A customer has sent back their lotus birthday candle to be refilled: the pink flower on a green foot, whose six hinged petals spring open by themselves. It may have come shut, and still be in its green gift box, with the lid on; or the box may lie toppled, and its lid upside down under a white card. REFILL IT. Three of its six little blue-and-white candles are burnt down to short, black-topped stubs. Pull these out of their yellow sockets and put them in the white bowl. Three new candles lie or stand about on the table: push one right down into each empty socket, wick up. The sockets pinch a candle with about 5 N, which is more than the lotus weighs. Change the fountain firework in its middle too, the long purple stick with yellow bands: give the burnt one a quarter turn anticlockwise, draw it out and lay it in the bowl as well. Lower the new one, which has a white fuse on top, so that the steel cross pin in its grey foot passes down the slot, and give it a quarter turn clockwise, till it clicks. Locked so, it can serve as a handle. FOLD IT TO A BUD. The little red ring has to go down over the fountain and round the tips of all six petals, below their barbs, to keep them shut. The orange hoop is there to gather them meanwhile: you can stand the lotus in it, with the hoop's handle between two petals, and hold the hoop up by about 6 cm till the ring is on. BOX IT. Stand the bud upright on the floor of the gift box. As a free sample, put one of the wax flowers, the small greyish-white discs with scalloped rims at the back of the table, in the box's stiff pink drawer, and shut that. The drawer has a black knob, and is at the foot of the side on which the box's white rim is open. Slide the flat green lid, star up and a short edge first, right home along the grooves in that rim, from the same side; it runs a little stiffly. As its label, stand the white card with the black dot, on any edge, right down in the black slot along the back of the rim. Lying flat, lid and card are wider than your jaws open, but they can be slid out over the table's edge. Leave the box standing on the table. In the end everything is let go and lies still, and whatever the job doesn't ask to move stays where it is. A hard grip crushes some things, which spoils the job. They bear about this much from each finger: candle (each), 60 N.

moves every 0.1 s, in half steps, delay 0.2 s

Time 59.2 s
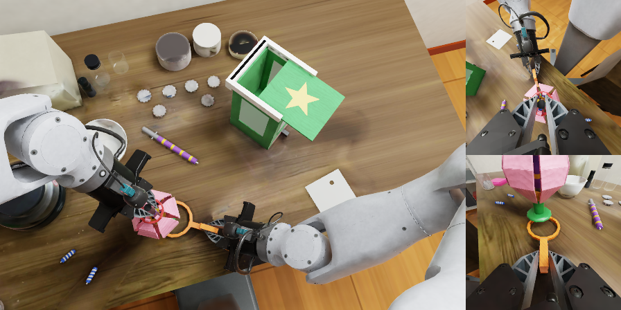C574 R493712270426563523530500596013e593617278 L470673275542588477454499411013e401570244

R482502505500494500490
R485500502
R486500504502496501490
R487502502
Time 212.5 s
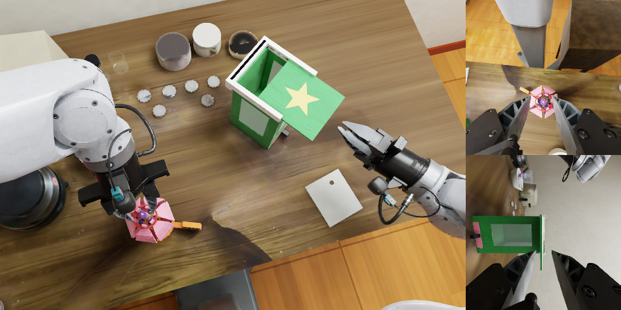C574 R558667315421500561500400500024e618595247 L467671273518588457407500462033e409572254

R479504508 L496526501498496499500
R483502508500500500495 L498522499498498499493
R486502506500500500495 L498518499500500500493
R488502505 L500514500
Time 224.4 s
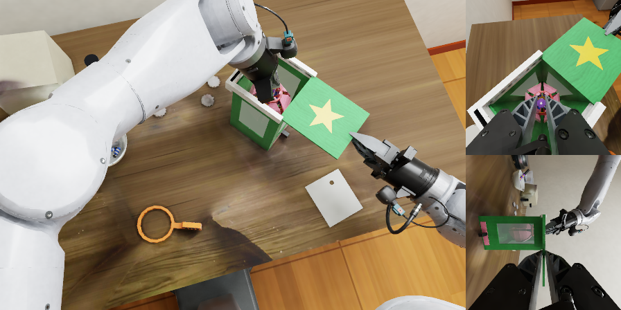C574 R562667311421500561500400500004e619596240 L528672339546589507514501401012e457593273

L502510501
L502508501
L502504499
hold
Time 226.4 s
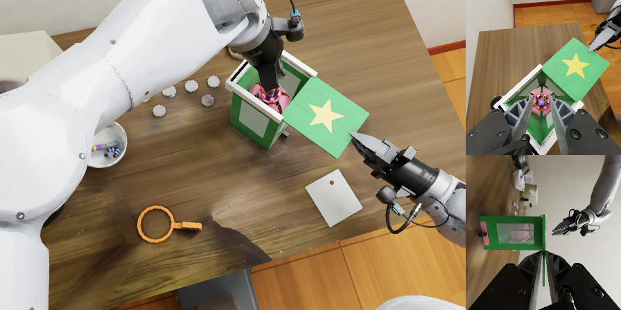C574 R562667311421500561500400500004e619596240 L528658339547588508513502401023e453585273

L434488498520510489493
L433488502524512488494e400508471
L448492502517506492500e430512476
L458496501518506488495
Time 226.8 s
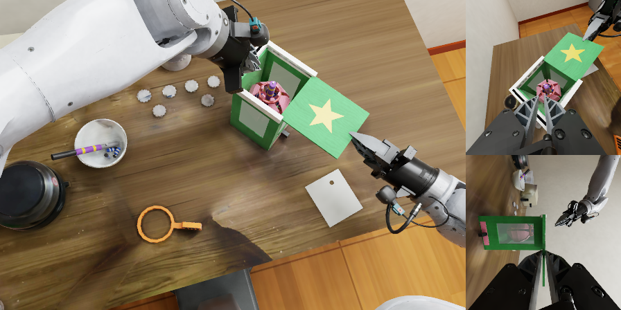C574 R562667311421500561500400500004e619596240 L515655339554582518506517402007e434582269

L451498503525512486495
L446506507527512487500
L454512510527512487500
L466516511527512485500
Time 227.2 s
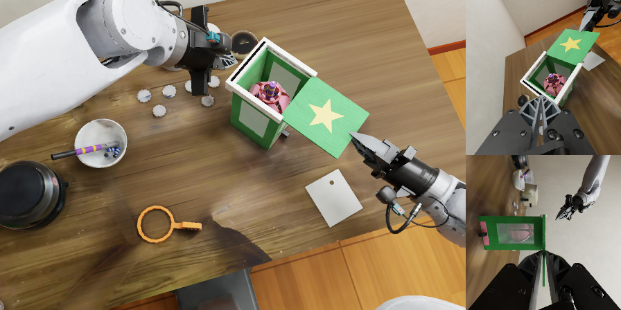C574 R562667311421500561500400500004e619596240 L505654341563573527502534406000e420585264

L469518514527510485500
L477522514525512486500
L480524517527512487500
L491528523527510487500
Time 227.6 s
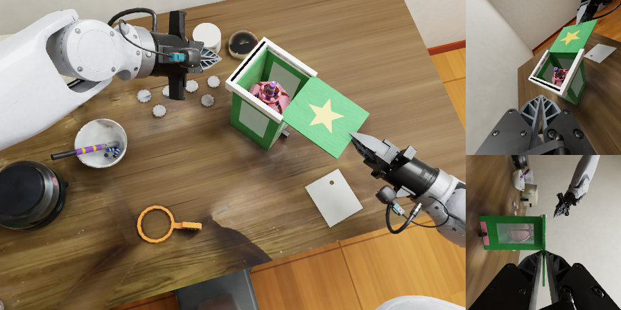C574 R562667311421500561500400500004e619596240 L499655344573558535498554416000e413591259

L500532523527510487500
L516534525527512487500
L523536523522512490500
L520530516514508494500
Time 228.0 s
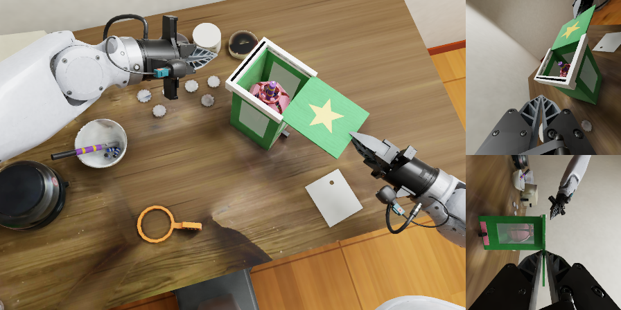C574 R562667311421500561500400500004e619596240 L498659349582542539497571430000e414599259

L517522513510504495500
L517518513510504495500
L516516511507504496500
L514514508505504497500
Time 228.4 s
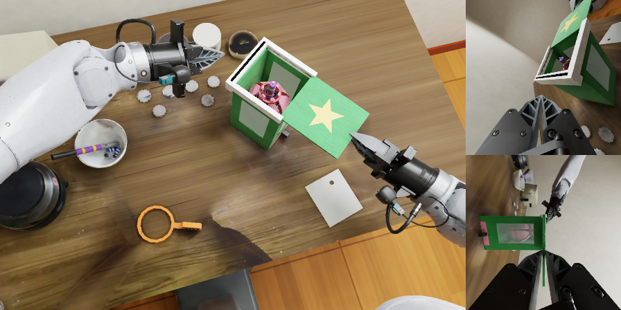C574 R562667311421500561500400500004e619596240 L502664352586532539498579439000e420606262

L510510507505502497500
L510508507505502497500
L511506505505502497500
L511506505505502497500
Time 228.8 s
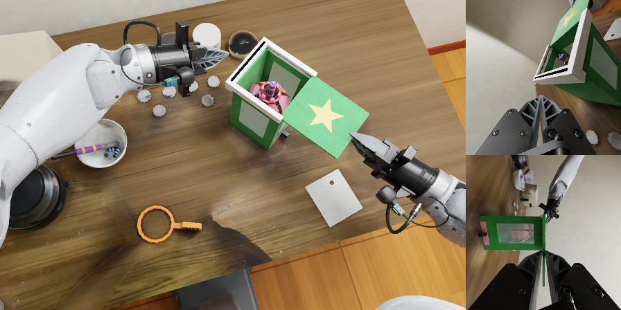C574 R562667311421500561500400500004e619596240 L504666354588529538499581442000e425610264

L509508505505504497500
L507506504
L504504501e503512497
Le497510495
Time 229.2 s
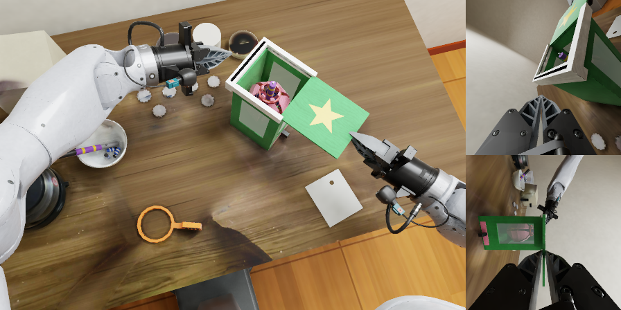C574 R562667311421500561500400500004e619596240 L506668355589526538499583445000e429613264

hold
hold
hold
hold
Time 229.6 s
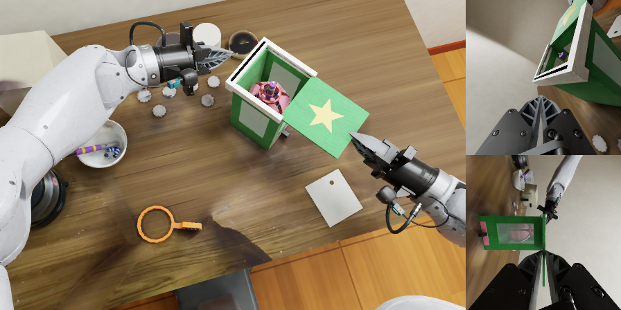C574 R562667311421500561500400500004e619596240 L506668355589525538499584445000e429614264

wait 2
L511500491
L524500482
R480500517 L532496474
R460500532 L532496474
R444498536 L520498483
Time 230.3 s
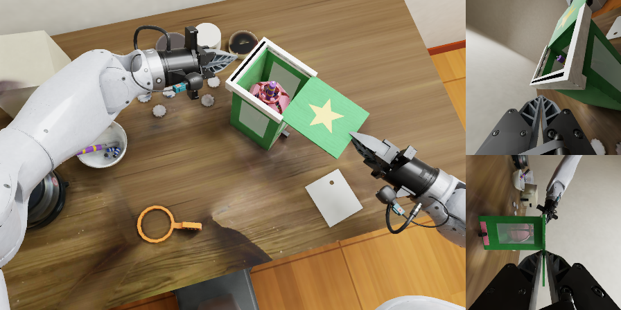C574 R562668312422500562500400500004e619595242 L509668353589526538499583445000e427614263

R442500535 L506498493
R438496536500494500497 L514498487
R437496532500492500497 L527496479498508499500
R455496518500494500497 L532498476498508499500
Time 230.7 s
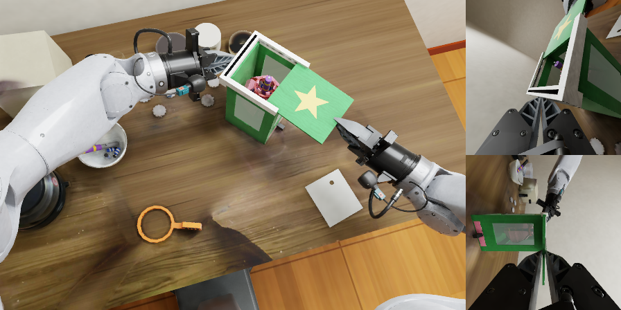C574 R554668320423500564500400500004e616594253 L508668353587526541501584446000e425613263

R467500513 L510498493
R468500516 L505498495
R468500516 L505498495
R474500511 L505498495
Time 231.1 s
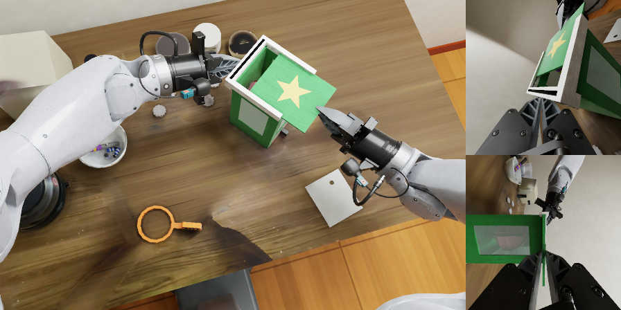C574 R546668325422500562499400500004e612594261 L511668351588526539499583445000e425613263

R481498507 L505498497
R486498506 L504498499
R486500506
R486500506
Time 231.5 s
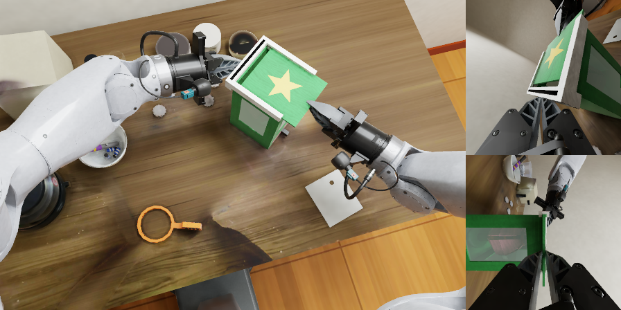C574 R542668327421501562499400500004e610594265 L512668350589526538499583445000e425613263

R491498502
R491498502
R488498505
R486498506
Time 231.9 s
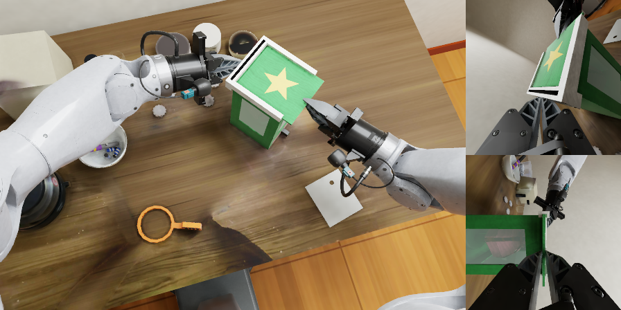C574 R541668328421500562500400500004e609594267 L512668350589526538499583445000e426613263

R488500505
R491498502e501506498
R492498500e504506495 L504500495
R494498500 L506502493
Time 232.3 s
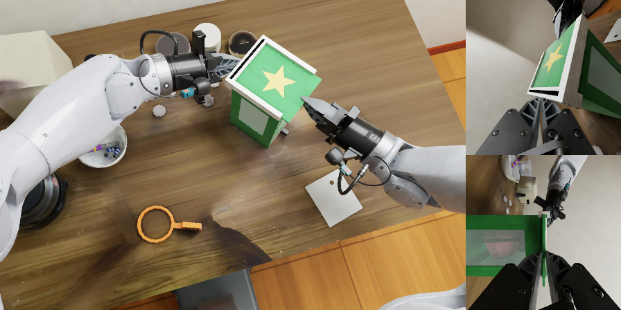C574 R540668329421500562500400500004e609594267 L511668351588526539499584445000e426613263

R494498500 L506500493
R494498500 L506500493
R494498498 L506502493
R494498498 L506502493
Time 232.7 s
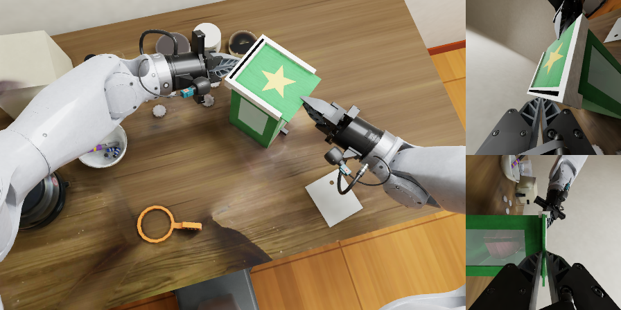C574 R540668329421500562499400500004e609594267 L511668351588527539499584445000e426613263

R494498500 L506500493
R494498500 L506500493
R499498498 L501502498
R502498494 L496502501
R501498496499498502517 L474502519
R499498498499498502517 L447502539
R498500499500500500512 L452502538
R522502481 L477504521
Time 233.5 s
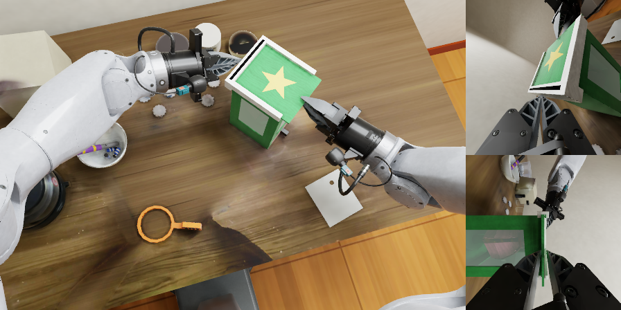C574 R540667329421500561500400500013e610594266 L509668353590526536498583445000e427613264

R546500461 L495504505
R552500463 L495502503
R533504478485506502508 L495502503
R516512486468506501508 L495502503
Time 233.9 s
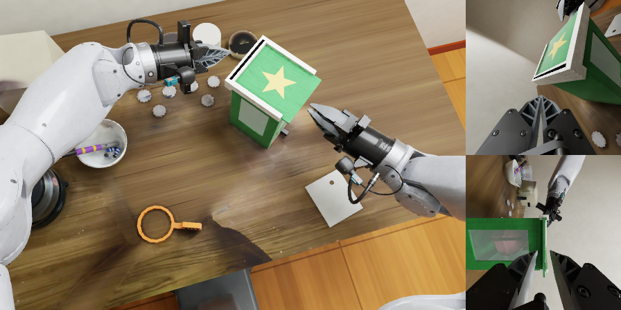C574 R545668324420501560500400501020e613594260 L505668356589526537498584445000e430614264

R512506489465510505511 L495502503
R514500496467512505507 L495502503
R514502494467512505509 L495500503
R515504492467514505506 L495500503
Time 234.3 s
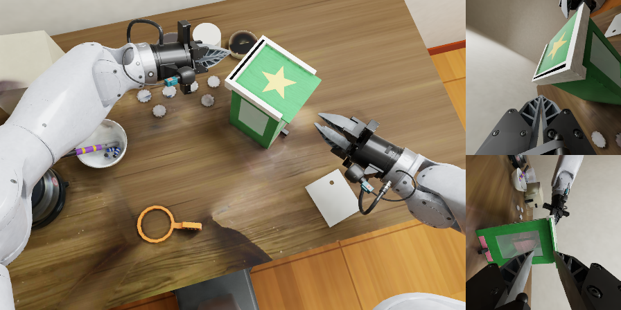C574 R548672320423515562500403524032e618595244 L505668356589526537498583445000e429614264

R512510487465514505507 Le497510495
R511512484466512503500 Le499512496
R509512484466512503500
R509512484466514503500
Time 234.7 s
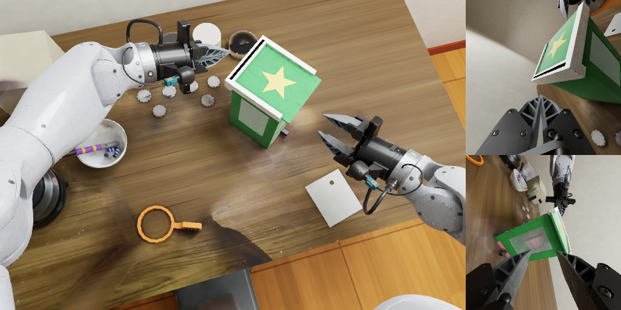C574 R551674318428530563506413549042e620597231 L505668356589527537498584445000e429615264

R509514484466516501500
R509514484466516501500
R508514486466516503500
R508514486468518501500
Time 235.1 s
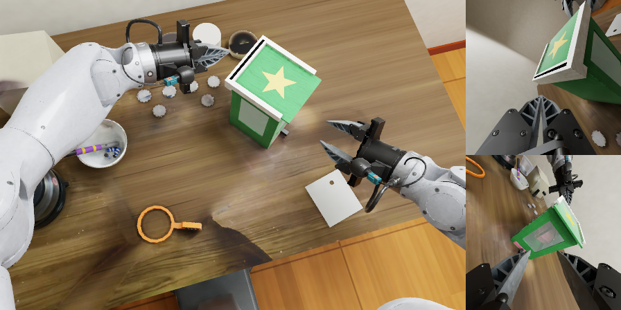C574 R553678315435545560514429569043e620595225 L504668356589526538499583445000e429615263

R508514486469520499500
R507514483468520501500
R506512485471520500500
R508514486471522500500
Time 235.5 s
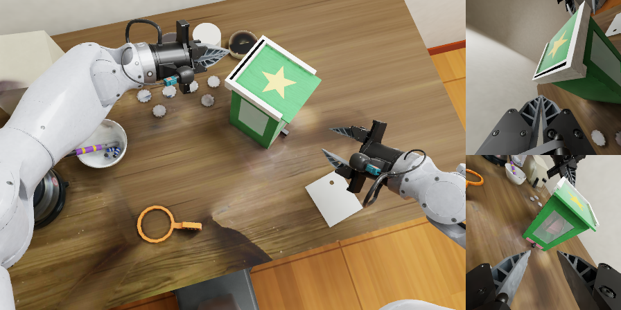C574 R555681312443560556526448581043e620594222 L504668356589526538499583445000e429615263

R506512485471522500500
R506512485471522498500
R506512487473524499500
R505512489473524499500
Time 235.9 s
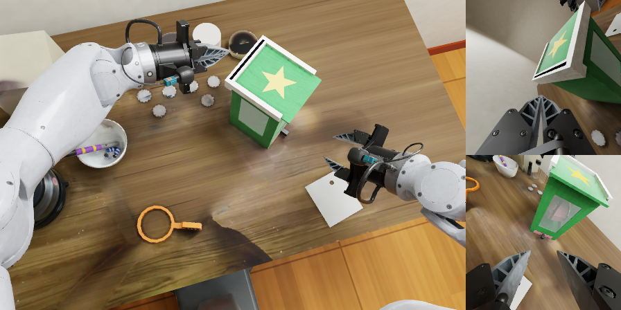C574 R557685309453572550541467585043e620594221 L504668356589526538499583445000e429615263

R505512489474526497500
R503510490476526495500
R503510490478524496500
R503512488478526496500
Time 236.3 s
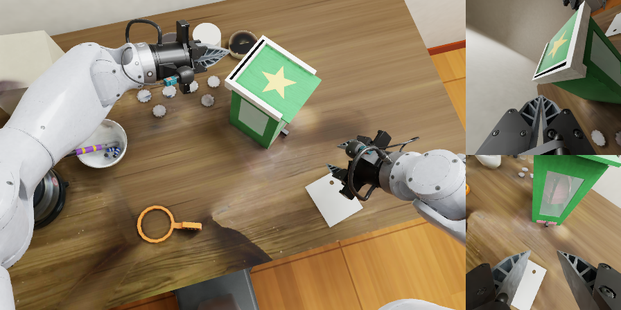C574 R560688306464583542558484580043e620594223 L504668356589526538499583445000e429615263

R505512489478528496500
R503512490478528496500
R505514491479528492500 Le499510496
R503518490481528493500 Le499512496
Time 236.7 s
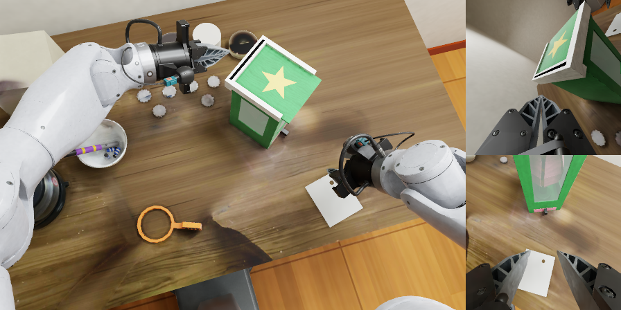C574 R562691302475591533574496567043e620596227 L504668356589526538499583445000e429616263

R499524498489518495500e498492549
R499526502495508496500e498486549
R501528496495504496500
R503524497495504496500
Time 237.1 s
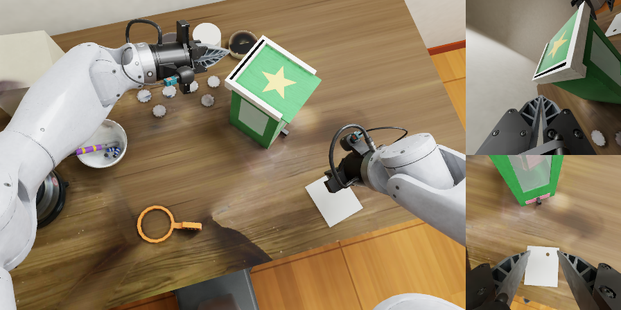C574 R562696301484595527585500553043e620596234 L504668356589526538499583445000e429617263

R502520499
R500514500499502498500
R501512498
R501512498498502499500
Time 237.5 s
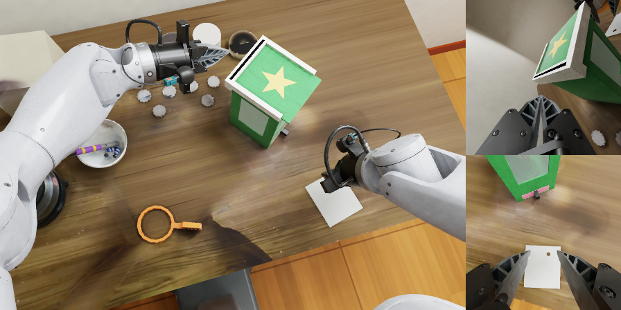C574 R563700301486596524586500551043e619595240 L504668356589526538499583445000e429617263

R502512499
R502512499496502499500
R502510499
R502504501
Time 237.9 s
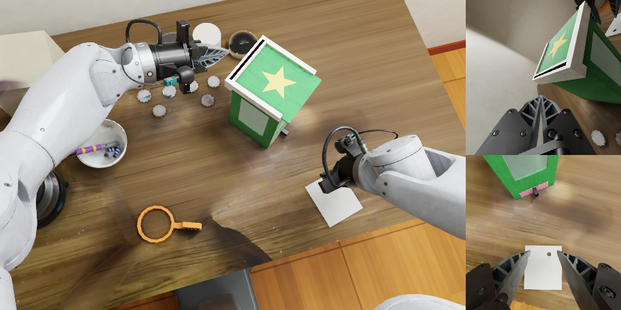C574 R563702300487596523587500549043e619595242 L504668356589526538499583445000e429617263

hold
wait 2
R496528507
R492550514
R492552512
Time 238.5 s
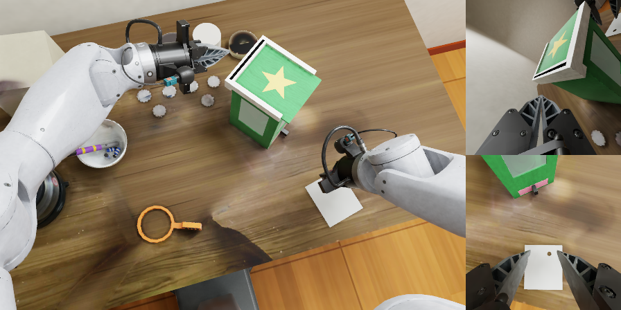C574 R563704301487596523588501548043e618595245 L504668356589526538499583445000e429617263

R493542509
R497534503
R498530499
R499524498
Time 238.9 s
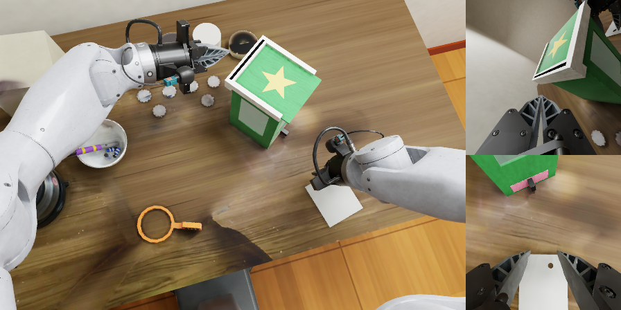C574 R561713304487596523588500548043e614593258 L504668356589526538499583445000e429617263

R499520498
R500516500
R500510500
R502506494
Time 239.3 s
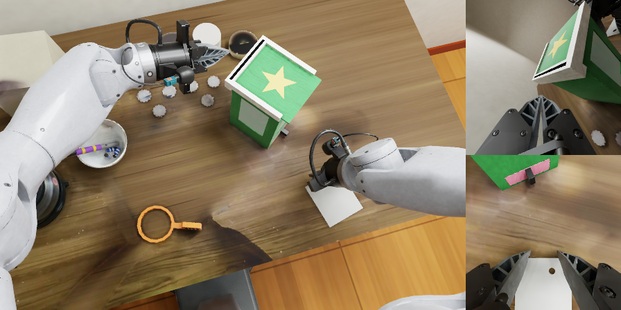C574 R561717304487597523588500548043e611594263 L504668356589526538499583445000e429617263

R502504492
R505504491
R505504491
R503504490
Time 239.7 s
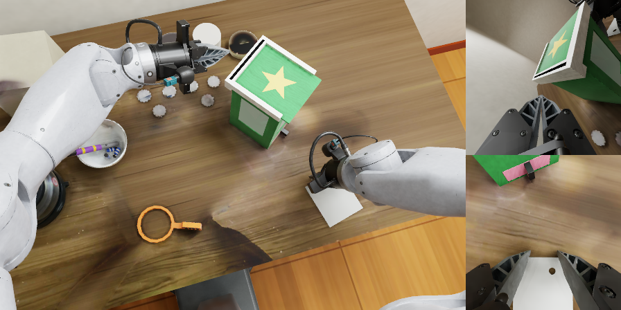C574 R561718303487597522587500549043e611594264 L504668356589526538499583445000e429617263

R500502494
hold
hold
hold
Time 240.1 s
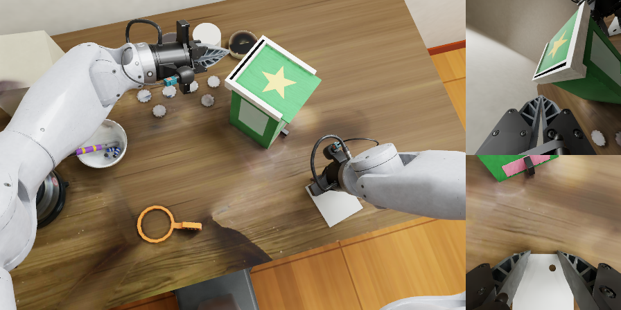C574 R562719302487597522587500549043e611594263 L504668356589526538499583445000e429617263

hold
R500504500
R499506502
R500506500
R502508501e496502507
R503508497e496502507
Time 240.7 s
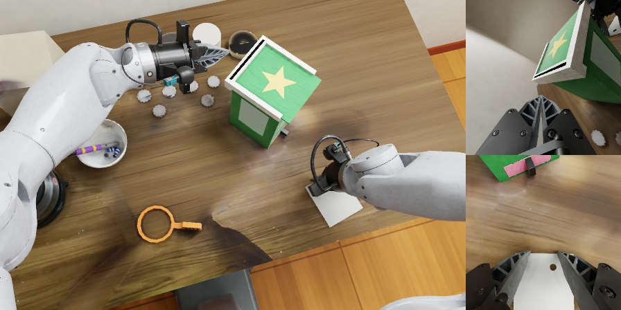C574 R562719302487597523587500549043e612594263 L504668356589526538499583445000e429617263

R508516488e496504507
R513512470
R518512457
R521506450
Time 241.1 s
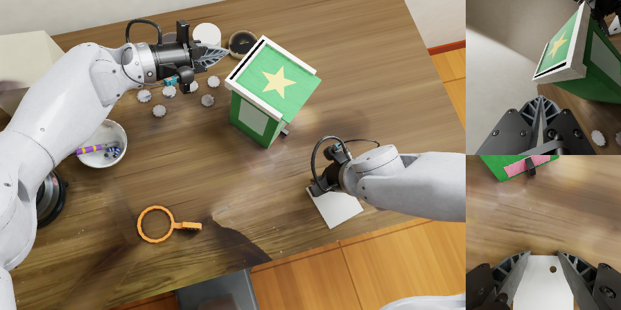C574 R562719301487596523587500549043e612594262 L504668356589526538499583445000e429617263

R522508446495502496500
R521506450
R520504452
R518506457
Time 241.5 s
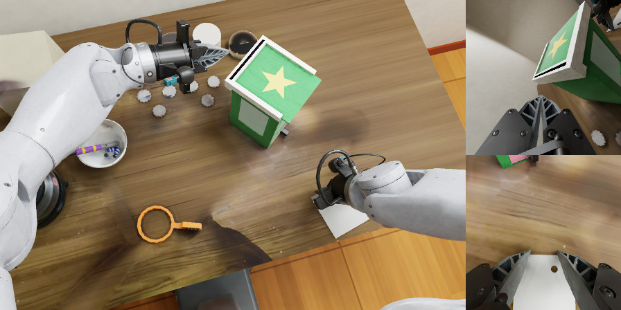C574 R565719294487596525587499549043e615594256 L504668356589526538499583445000e429617263

R513510468
R511508476
R512504472
R513504468
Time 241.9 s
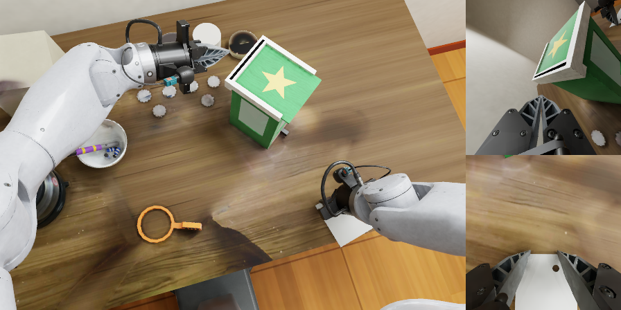C574 R566719290487596525587499549043e616594251 L504668356589526538499583445000e429617263

R512504474
R508504479
R508502479
R508502479
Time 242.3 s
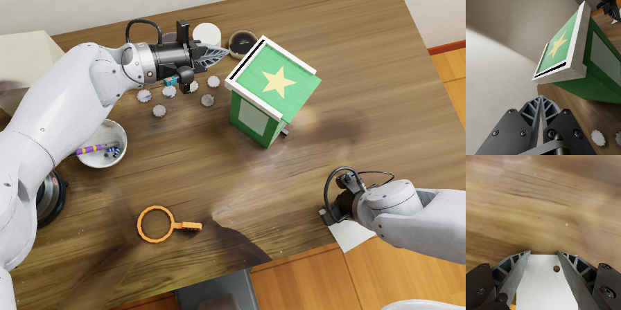C574 R568719287488596524587499549043e618594248 L504668356589526538499583445000e429617263

R507502483
R505502491
R502502494
R502502494
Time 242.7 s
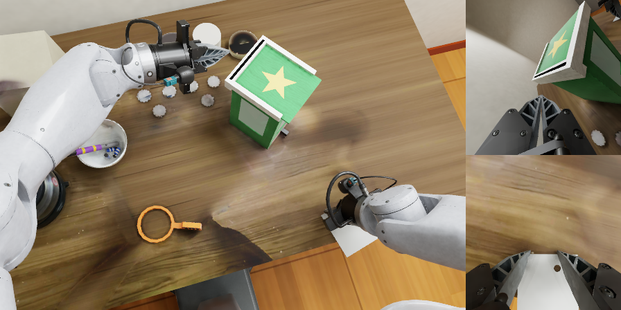C574 R569719284488596523587499549043e618594246 L504668356589526538499583445000e429617263

R502502494
R500500500
hold
hold
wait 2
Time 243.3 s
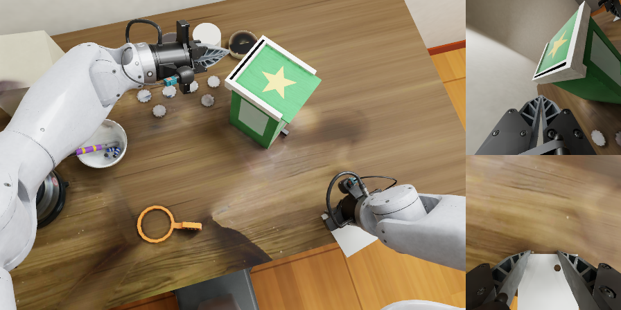C574 R569719284488597523587499549043e618594245 L504668356589526538499583445000e429617263

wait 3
R501484498502500501500
R502470494
R505474491511492497500
R510486488521480492500
R513494475522476490500
R513496470520474489500
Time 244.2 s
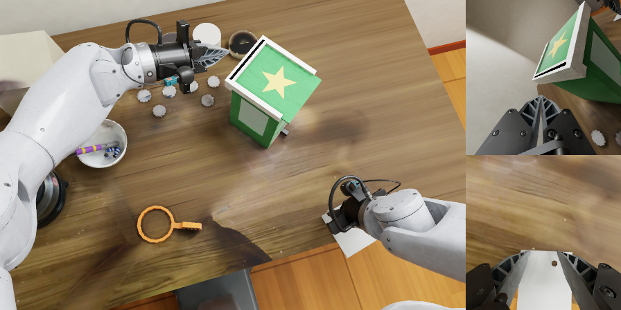C574 R570715283489595528584494554043e620594237 L504668356589526538499583445000e429617263

R513496468520474487500
R513496470520474487500
R513498468520474489500
R515498471520474487500
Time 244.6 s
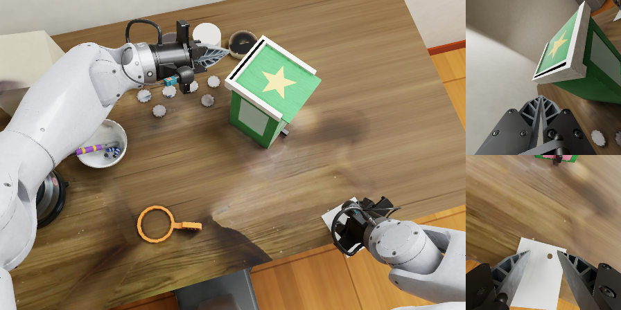C574 R572713279490590543570476568043e620592232 L504668356589526538499583445000e429617263

R518498468520474487500
R513498470520474487500
R515500469520474487500
R512500472520472487500
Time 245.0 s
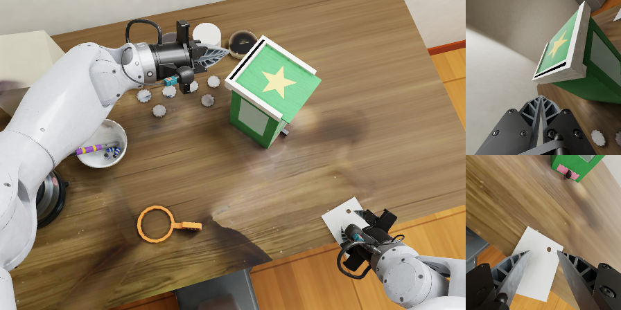C574 R574712275488582556552457574043e620590232 L504668356589526538499583445000e429617263

R514502473520472487500
R510500474520472487500
R509500476520470487500
R504500478520468487500
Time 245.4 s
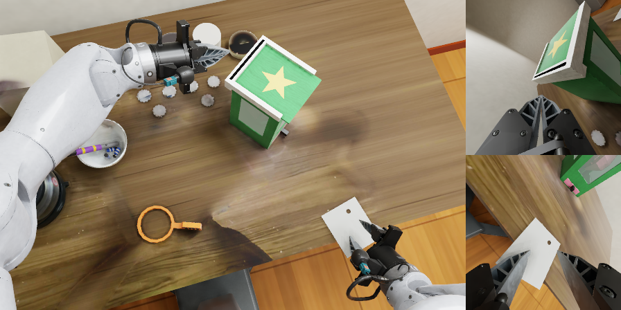C574 R578711270484573566533440573043e619593240 L504668356589526538499583445000e429617263

R495508465516464488495
R503508461518468488495
R507506467520470487494
R506506464518468487500e496538486
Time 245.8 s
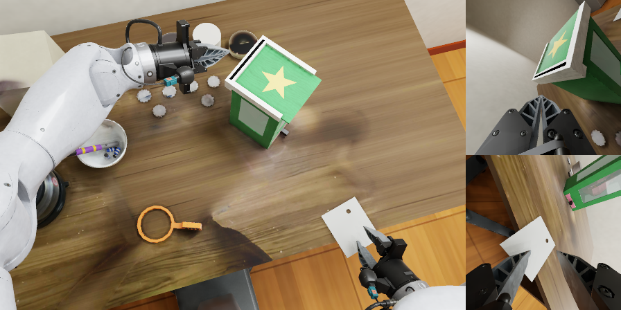C574 R580709267476562575511426566040e613603258 L504668356589526538499583445000e429617263

R503506476509482492500e510512474
R516502482509488492500
R511498484515482492500
R507502483513482491500
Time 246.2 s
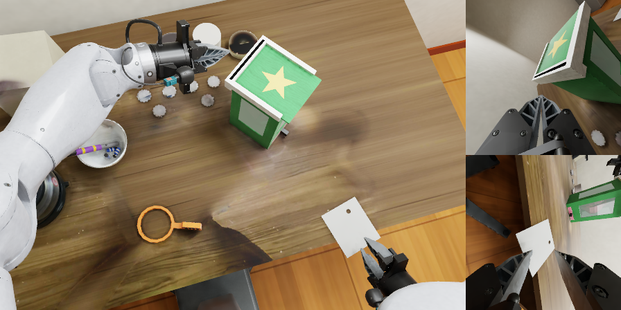C574 R581710262467555577495418557036e611610257 L504668356589526538499583445000e429617263

R510502486505492495500
R510500488505494495494
R507498491510490495494e510500474
R510498488510490495500
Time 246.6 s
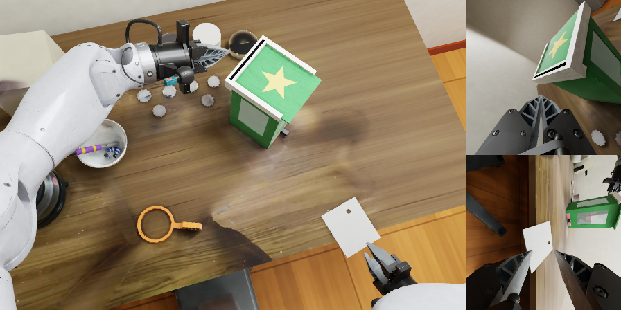C574 R581710260462551577486414549035e612612254 L504668356589526538499583445000e429617263

R513500485508490494500
R509500484508490494500
R507500490504494495500
R506500493
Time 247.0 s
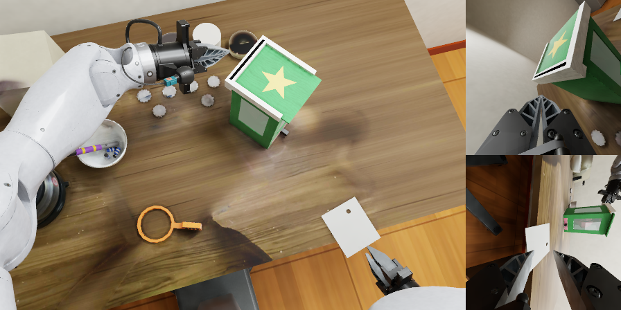C574 R582709258457546578479411541031e614612249 L504668356589526538499583445000e429617263

hold
hold
hold
R507522506
